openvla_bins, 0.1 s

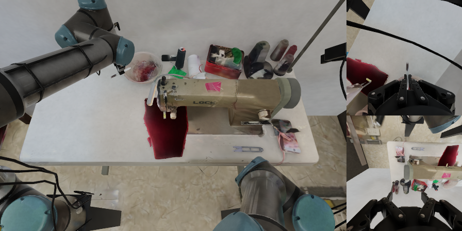R 434 -146 569, -4 -2 100, -100 0 -4, 88. L -220 -188 908, 8 50 86, -54 -71 46, 7. Camera 853, 1 -43 -90

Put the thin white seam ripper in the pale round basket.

128 128 128 128 128 128 255 137 124 132 128 136 138 0
